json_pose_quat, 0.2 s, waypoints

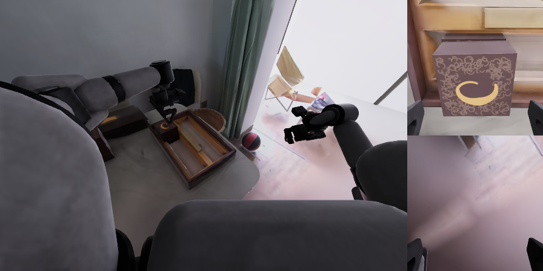R 491 -358 89, 45 -16 -88, 7 -97 22, 89. L 568 240 148, 1 1 -100, -80 -60 -2, 88. Base. Camera 61 62 543, 70 0 -72, 0 -100 0
{"right": {"position": [0.491, -0.358, 0.089], "rotation": [0.098, 0.967, 0.059, 0.227], "gripper": 0.089}, "left": {"position": [0.568, 0.240, 0.148], "rotation": [0.006, -0.895, 0.447, -0.004], "gripper": 0.088}, "base": [0.000, 0.000, 0.000]}

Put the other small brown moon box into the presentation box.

{"right": {"rotation": [0.098, 0.967, 0.060, 0.228]}, "left": {"position": [0.572, 0.240, 0.190], "rotation": [0.014, -0.894, 0.448, -0.013], "gripper": 0.090}}
